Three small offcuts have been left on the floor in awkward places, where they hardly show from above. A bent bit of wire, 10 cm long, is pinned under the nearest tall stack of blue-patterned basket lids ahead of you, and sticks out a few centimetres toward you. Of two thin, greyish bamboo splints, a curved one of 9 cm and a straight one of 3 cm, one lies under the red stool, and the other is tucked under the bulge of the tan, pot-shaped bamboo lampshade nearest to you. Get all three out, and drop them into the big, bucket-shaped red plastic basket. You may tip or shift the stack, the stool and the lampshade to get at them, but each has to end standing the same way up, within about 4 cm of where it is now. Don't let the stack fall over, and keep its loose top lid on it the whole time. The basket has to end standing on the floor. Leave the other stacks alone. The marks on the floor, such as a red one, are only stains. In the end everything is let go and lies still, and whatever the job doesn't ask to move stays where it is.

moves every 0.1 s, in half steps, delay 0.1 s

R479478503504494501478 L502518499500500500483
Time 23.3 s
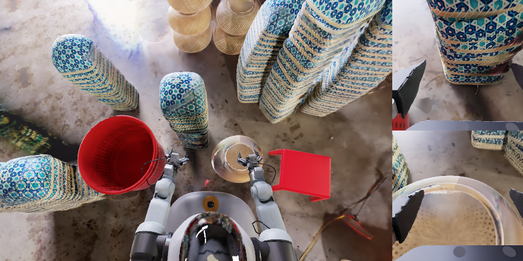C572 R557807314493555583600499509092e583754163 L456811314510561579599502486092e422756168

R460454504506488502478 L505538497500500500483
R450444503508484502484 L507550496498500499487
R451442506508484502473 L507548496498500499480e480500513
R451444504508486502477 L507546498500500500483e473500516
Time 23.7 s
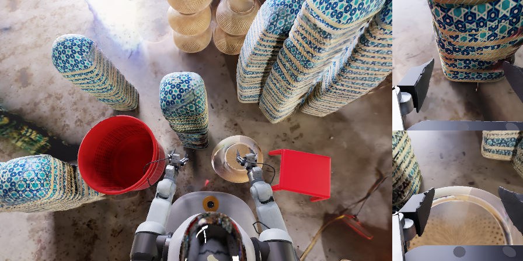C572 R549799315485552584598500517068e585753163 L457817314511560579599501486074e422757169

R451442506508486502484e533492515 L505546497499502502488
R447444505508484502474e536492520 L507548496498502501481
R449442507510484503477 L505546497498500501484
R449448505508486502484 L507544498498500499489
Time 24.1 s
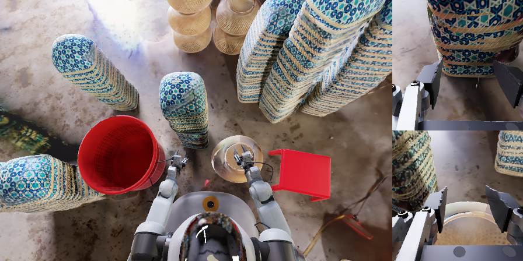C572 R539788315475547585596500528038e590752166 L458826313511561579599502485052e419757171

R449450507508486502475 L509544498498502499482e487504519
R443448506508484502479e527500532 L507548498498504501485e481504524
R453458504506488502486e527498530 L504540499497504503489
R451462506506488502489 L507542498495504503491
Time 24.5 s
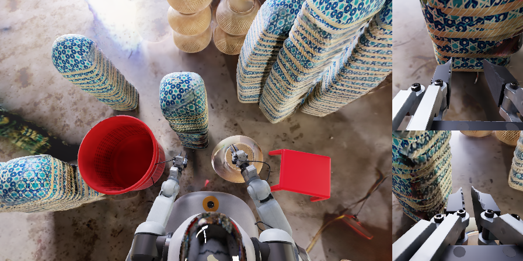C572 R528777316466542584593500538006e594753171 L460836313512562577599502484032e418759175

R441462505506486502493 L508546502494506500493
R455470505506488502500 L506536502496504501495
R453474504505490503500e514504533 L504536501495504503500
R443476506505488503500e514506541 L510544501493508502500e488506532
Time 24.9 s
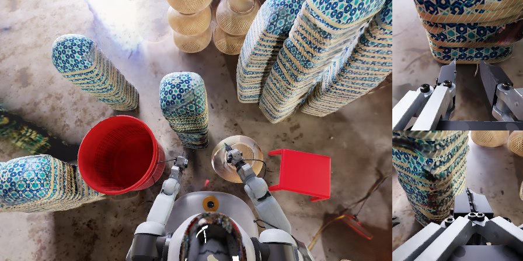C572 R518771317458539582589500545000e595755178 L461843313513565575598503480026e418760180

R431478505506486502500 L510550503491510504500e484508537
R433486505504486501500 L507550504491510504500
R431490505503486503500 L510546503491510504500
R434490508503488503500 L506546502489510503500
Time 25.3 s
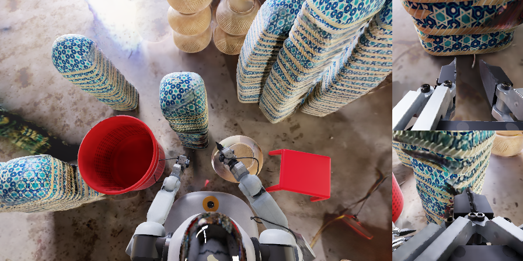C572 R506767318451536579585500553000e595757185 L463852313517569570597503474026e416762185

R433490505503488503500e497512551 L505542503491510504500
R433488505503486503500e501508554 L505540503491508504500
R434490506504486501500 L506538502491508504500
R434490508503488503500 L505534503493508502500
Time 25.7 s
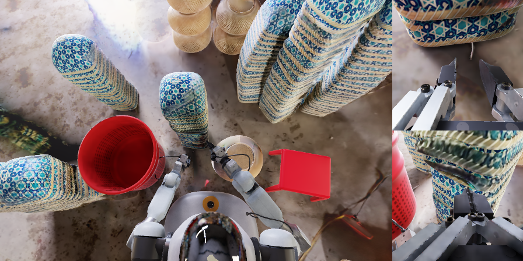C572 R492765319443532575580500561000e594759194 L465860314520574564594503467026e416763192

R437492504503488503500 L504528501493508502500
R447494505502490501500e495506544 L500522500495506503500
R460494504502492501500e500502539 L501514502
R479496503 L502510501
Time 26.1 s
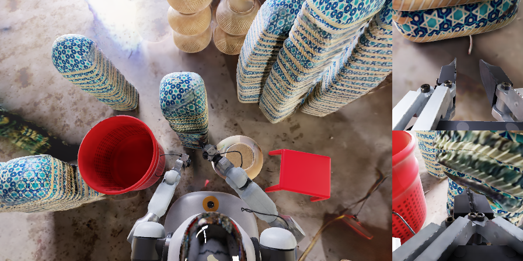C572 R480763319437530571575500566000e590762202 L465865314521577560593503463026e416764196

R481500501 L502506501498502499500
R477498502502496501500 L502504501
R479496503e508496527 L499504502
R484498504502496501500e512494526 L500504500
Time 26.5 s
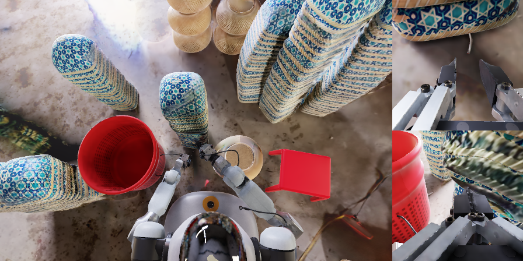C572 R476762320435529570573500568000e590762206 L466866314522577559593503462026e416764198

R485498500 L502502501498502501500
R485500500 L502502501
R483498502500498500500 L501502502
R487498503e509494523
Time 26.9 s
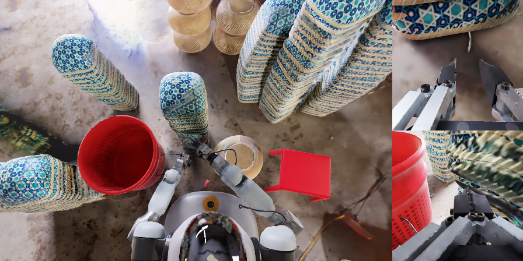C572 R473762320433528569572500570000e590762209 L466867314522578558592503462026e416764198

R493500502e514492518
hold
hold
hold
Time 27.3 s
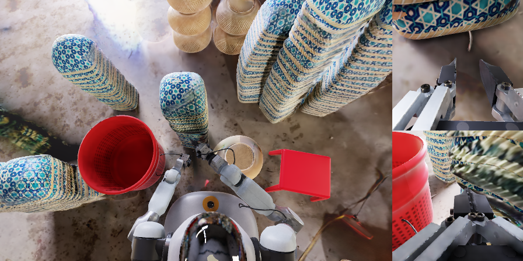C572 R472762320433528568571500570000e591761212 L466867314522578558592503462026e416764199

hold
R505498520 L506504508
R506494539 L511508513
R508492548 L514510516
R505494543e506490541 L513512514
R504498534e511488536 L512512516
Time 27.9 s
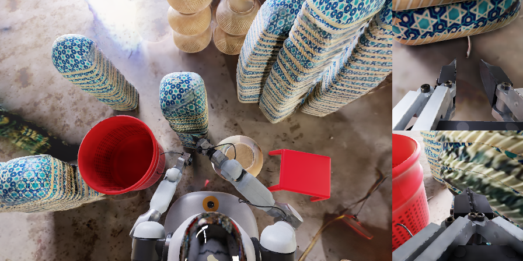C572 R473760328433528568571500570000e590761217 L468869317522578558592503461026e419765202

R503500528 L512512516
R501502521 L511510515
R499502520 L511512513
R500500523e508490525 L508508508
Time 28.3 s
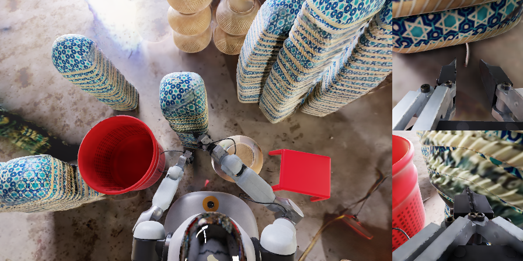C572 R473761332433529568571499570000e591759222 L470870320522578558592503461026e421766205

R502498523e511488528 L504504501e491498510
R503500521 L498500499e485496509
R500502516 L496500501
R502502517
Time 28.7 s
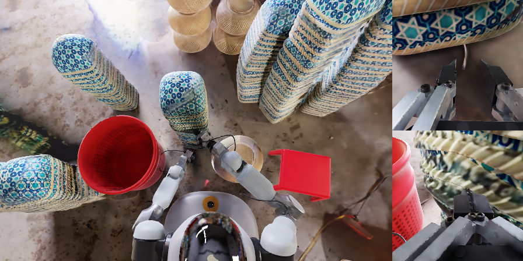C572 R473760336433528568571500570000e592757227 L471871320522578558592503461026e420766207

R502504517
R504502517e511486521
R503502519e514484524
R505504514
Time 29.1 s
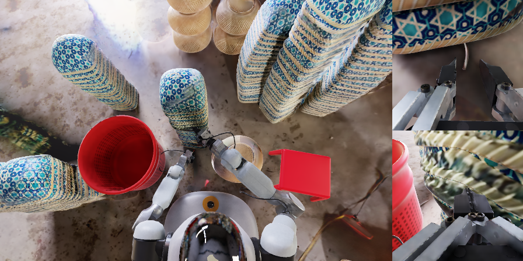C572 R473760339432528568571500571000e592756229 L471871321522578558592503461026e420766207

R504506507
R503506503
R505504503
R505504503
R503504503
R503504503
R503504503
hold
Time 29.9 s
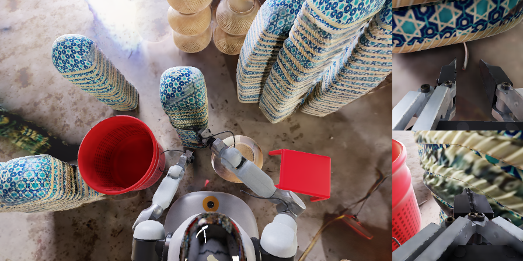C572 R473760340433528568571500570000e593756231 L471871321522578558592503461026e420766207

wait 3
L503502505
L504504509
L504506507
L506508502
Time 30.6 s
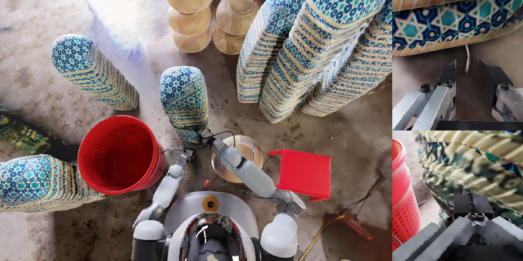C572 R473760340433528568571500570000e593756231 L471871322522578559592503462026e421766208

L504510499
L506510502
L504510501
L504508501e495498513
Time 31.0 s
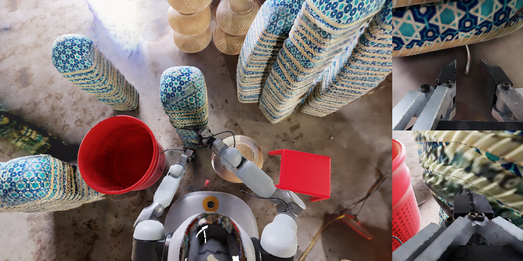C572 R473760340433528568571500570000e593756231 L472873323522578559592503462026e421767210

L504510499e493498513
L502510501
L502510501
L502508501
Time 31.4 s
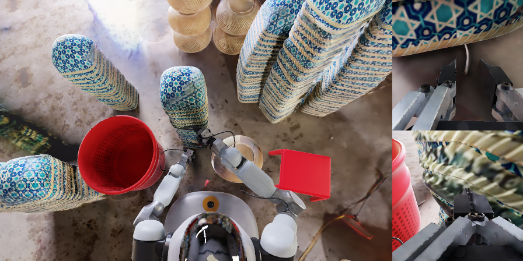C572 R473760340433528568571500570000e593756231 L472875323522578558592503461026e421766212

L506508502
L506510500
L506510502
L502510499
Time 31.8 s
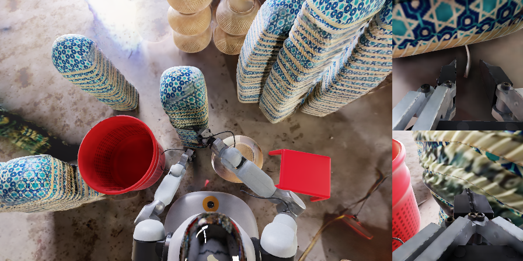C572 R473760340433528568571500570000e593756231 L473876324522578559592503462026e422767213

L500500500
L500500500500500500500
hold
hold
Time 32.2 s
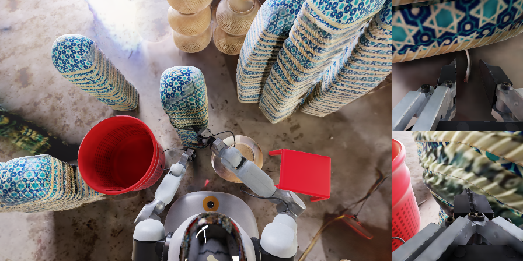C572 R473760340433528568571500570000e593756231 L473875325522577559592503462025e422767213

L501504498
L501504498
L501506498500500500483
L501508498500500500483
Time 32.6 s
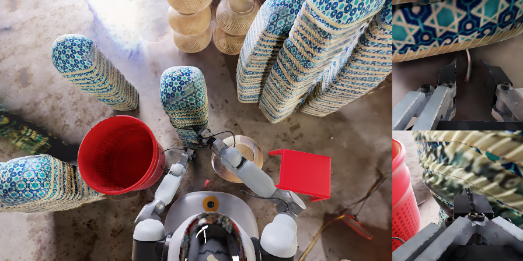C572 R473760340433528568571500570000e593756231 L473876325522577560592503462023e422767214

L499506498500500500479
L497506497498500501487
L497504497498500501495
L497504497500500500495
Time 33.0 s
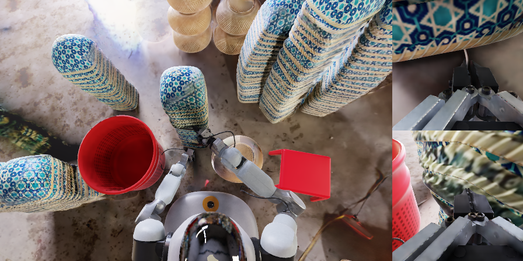C572 R473760340433528568571500570000e593756231 L473876325522577559592503462005e423767214

L497504497500500500495
L497498487
L496494476
L493492457e470492465
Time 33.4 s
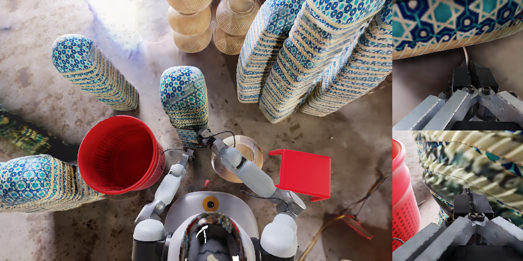C572 R473760340433528568571500570000e593756231 L473876323522578559592503462005e422767212

L492490442e466488454
L492490434
L499486434
L495484441
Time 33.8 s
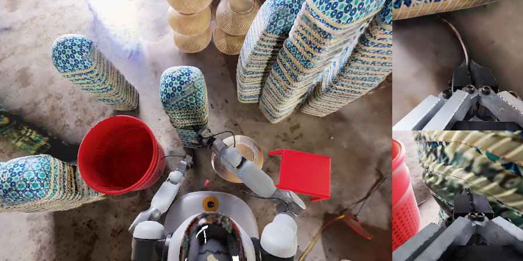C572 R473760340433528568571500570000e593756231 L470876310522578558592503462005e416764203

L497450456
L498418468
L504388493
L509376504
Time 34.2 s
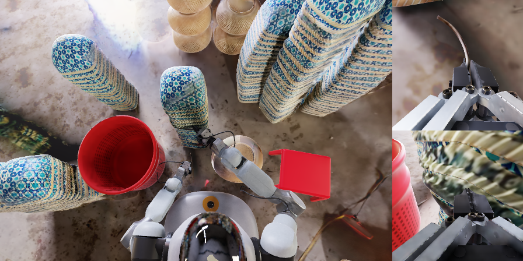C572 R473760340433528568571500570000e593756231 L468866300521579558592503462005e409760192

L511416513
L512464511
L504494501
L502496501
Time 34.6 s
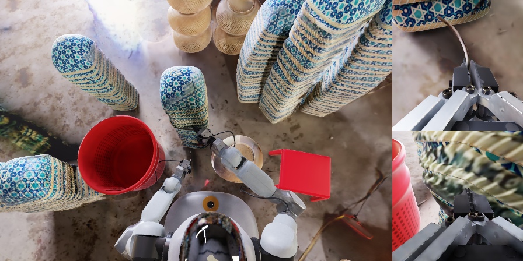C572 R473760340433528568571500570000e593756231 L469853301522578559592503461005e405757188

L503496503
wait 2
R500500492 L497468503502492499495
R500498485 L493440504504484499495
R497498481 L497424503507484498495
R495496486e514490502 L501446502505490497495
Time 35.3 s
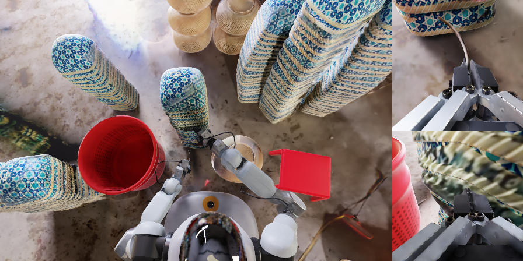C572 R474761338433529569572500570000e594755230 L467846302518577562595504469005e405756184

R495494486e517488505 L498448501504488499495
R496492483 L491438502506484500495
R495492480 L497424503507484498495e503492474
R493492486 L498448501504490499495e494492490
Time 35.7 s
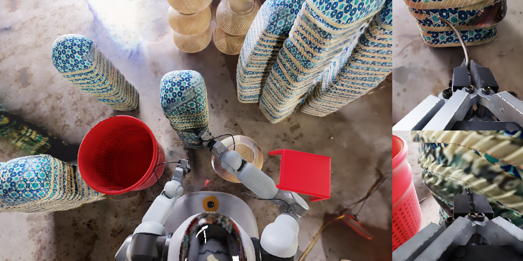C572 R474762336433529569572499570000e596754230 L466834302511574566598504479005e407755178

R496492484 L499448504504490499495
R498490483e516490500 L494440498504486499495
R499492479e518488501 L495424503507484498495
R499490489 L497448503505488497495
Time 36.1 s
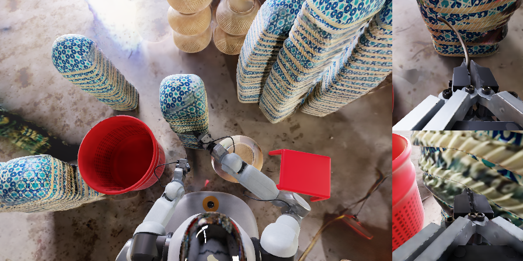C572 R474762332433530568571500570000e599753228 L465820303504571570599505490005e409754174

R513492489500500500500 L497448503505488497495e497496497
R529498485496500499500 L489438501504484499495e496498499
R535504478494502498500 L495424505506484500495
R517502482 L501450502504490499495
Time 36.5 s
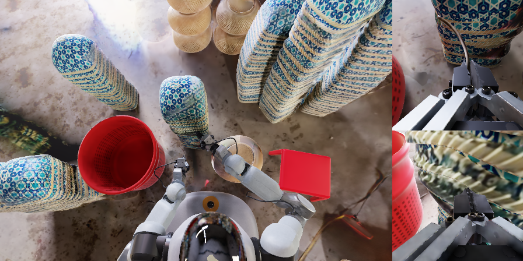C572 R479763331435532569572499569000e602751227 L463810304497569572600504500005e410754173

R518502480498500499500e528480495 L493452502505490497495
R528506478497500497500e537472493 L481440503504486499495e497500503
R535508476495500495500 L480428507506482500495e497504512
R515500481 L492454508506492500495
